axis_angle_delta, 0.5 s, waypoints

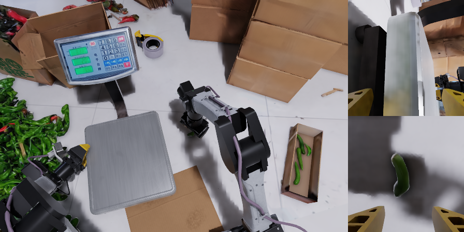R 419 -136 66, -2 -1 -100, -86 -51 3, 47. L 448 295 82, 62 -75 -23, -2 -31 95, 68. Camera 97 23 896, 44 -11 -89, -28 -96 -2

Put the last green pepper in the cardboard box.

right position: 1.2 -0.3 -4.0; rotation: 0.31 -0.08 0.95 0.9; gripper: 4.8
left position: 0.0 0.0 0.0; rotation: -0.06 -0.95 -0.30 0.4; gripper: 6.8
